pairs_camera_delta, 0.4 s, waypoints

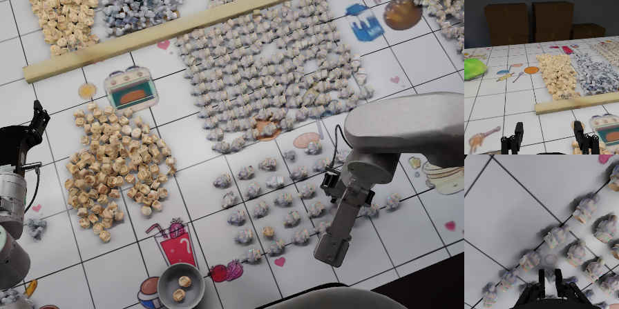R 195 80 888, 1 36 93, -91 -38 15, 14. L -353 -66 798, -18 -79 59, 98 -18 5, 70. Camera 877, 0 -36 -93

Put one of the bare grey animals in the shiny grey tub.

R: position x=-2 y=-13 z=-30 rotation rx=+0.3 ry=-0.4 rz=-0.2 grip=-14
